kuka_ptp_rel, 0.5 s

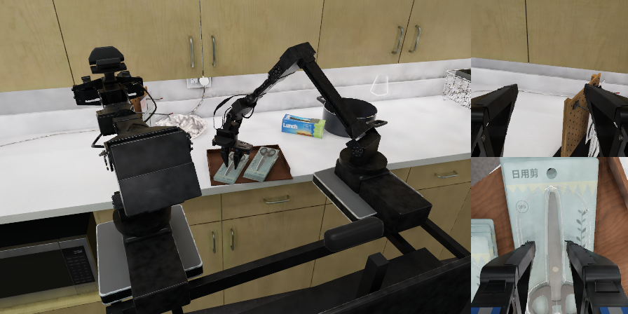R joints 25 50 -4 8 43 -118, 436 -81 28, -2 9 -100, 69 72 5, 31. L joints 4 -55 68 0 -16 1, 294 311 466, 100 7 5, 7 -100 -1, 65. Camera -591 313 747, 79 -32 -53, -37 -93 0

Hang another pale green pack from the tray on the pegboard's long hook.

R: PTP_REL {A1 0.16, A2 0.08, A3 -0.31, A4 -0.57, A5 0.04, A6 0.43}
R: GRIP(7.7)
